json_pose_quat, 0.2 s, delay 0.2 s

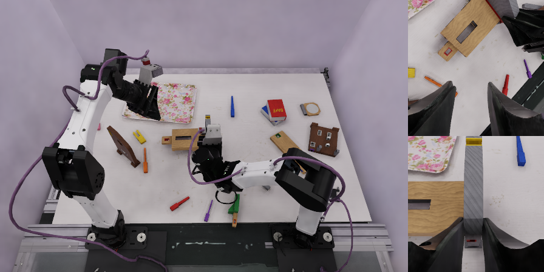R 316 1 100, 97 4 -25, 4 -100 0, 18. L 340 180 239, 25 -62 -74, -64 -69 36, 41. Camera -189 24 952, 53 -1 -85, 0 -100 0
{"right": {"position": [0.316, 0.001, 0.100], "rotation": [0.012, -0.791, -0.014, -0.611], "gripper": 0.018}, "left": {"position": [0.340, 0.180, 0.239], "rotation": [0.274, 0.889, -0.287, 0.230], "gripper": 0.041}}

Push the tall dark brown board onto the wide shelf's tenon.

{"right": {"gripper": 0.006}, "left": {"position": [0.317, 0.191, 0.254], "rotation": [0.233, 0.940, -0.167, 0.186], "gripper": 0.040}}
